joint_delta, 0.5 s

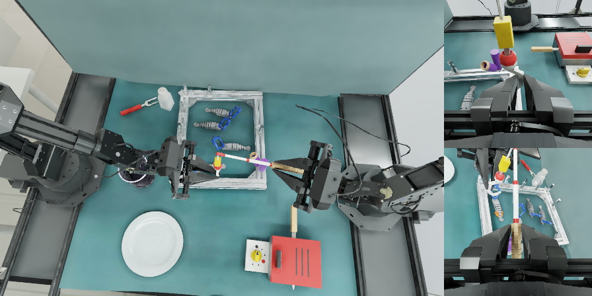R joints 25 -33 53 -73 43 64, 6 -144 240, 35 81 -46, 90 -16 40, 15. L joints 1 2 49 0 -35 2, -4 10 163, -2 -96 -28, -100 2 -1, 6. Camera -175 -21 802, 36 2 -93, 7 -100 1

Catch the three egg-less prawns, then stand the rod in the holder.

R499508497502499499485 L511473494526553488494
